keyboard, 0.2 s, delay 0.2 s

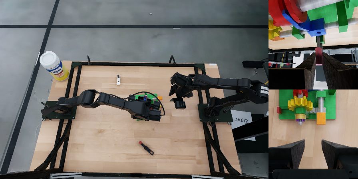R 226 918 352, -40 92 -3, -7 0 100, 33. L 70 913 354, 21 61 76, -96 0 27, 9. Camera 1021, 0 91 41, 100 0 0

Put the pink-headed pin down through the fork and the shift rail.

L> a1 f6 s1 k2 x2
